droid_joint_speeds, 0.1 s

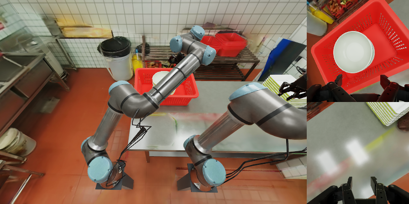R joints 25 -70 64 -85 -85 -212, 412 -813 352, 8 2 -100, -54 -84 -7, 47. L joints 39 -48 24 -63 -71 -201, 632 -128 388, 21 25 -94, -47 -82 -32, 88. Camera -112 10 932, 63 2 -78, 2 -100 -1

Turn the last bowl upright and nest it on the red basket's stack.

done
